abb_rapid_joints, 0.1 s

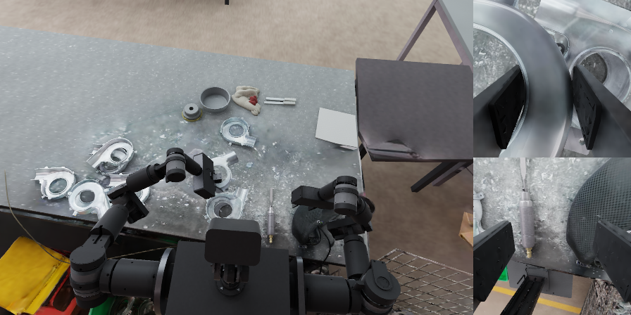R joints 159 -83 55 111 74 -133 -97, 330 -253 185, 12 21 -97, 1 -98 -21, 59. L joints -140 -86 148 -102 -54 92 4, 404 81 140, 6 -46 -89, -99 -16 1, 32. Camera -99 -6 1216, 52 2 -86, 7 -100 2
T_ROB_R: MoveAbsJ [159.1,-83.1,55.4,111.4,74.1,-132.6,-96.8], vmax, fine, tool0;
T_ROB_R: g_MoveTo 59.2;
T_ROB_L: MoveAbsJ [-140.5,-86.0,147.7,-101.7,-54.2,92.2,4.5], vmax, fine, tool0;
T_ROB_L: g_MoveTo 32.3;

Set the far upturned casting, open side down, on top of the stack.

T_ROB_R: g_MoveTo 60.1;
T_ROB_L: MoveAbsJ [-139.2,-87.4,154.2,-111.2,-63.5,94.9,12.6], vmax, fine, tool0;
T_ROB_L: g_MoveTo 0.0;
